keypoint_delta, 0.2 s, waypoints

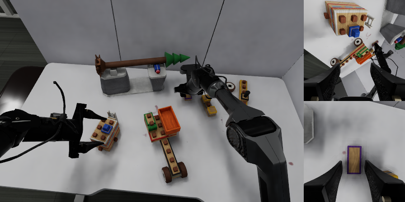R 160 665 511, -4 92 38, 99 0 12, 45. L -155 511 251, 65 69 32, 12 -51 85, 65. Camera 697, 0 82 57, 100 0 0

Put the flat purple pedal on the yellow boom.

R500507504505500501497500499 L500500500501498504500502496
